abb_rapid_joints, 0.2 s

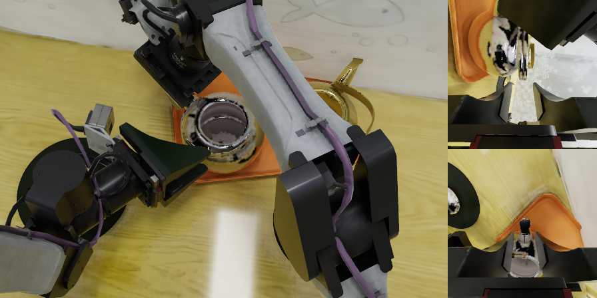R joints 31 142 132 -61 -16 -21, 435 72 78, 14 41 -90, 83 -55 -12, 42. L joints -14 100 16 71 30 -85, 315 36 103, 71 -68 -20, 16 -12 98, 42. Camera 100 -23 699, 37 4 -93, 10 -100 0
T_ROB_R: MoveAbsJ [30.9,141.6,132.1,-60.8,-16.1,-21.1], vmax, fine, tool0;
T_ROB_R: g_MoveTo 41.9;
T_ROB_L: MoveAbsJ [-13.7,100.0,16.4,70.6,29.7,-84.9], vmax, fine, tool0;
T_ROB_L: g_MoveTo 42.3;

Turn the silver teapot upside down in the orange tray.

T_ROB_R: MoveAbsJ [31.4,142.4,131.5,-57.4,-15.8,-20.0], vmax, fine, tool0;
T_ROB_R: g_MoveTo 42.5;
T_ROB_L: MoveAbsJ [-14.3,103.1,18.9,71.9,28.7,-85.2], vmax, fine, tool0;
T_ROB_L: g_MoveTo 42.5;
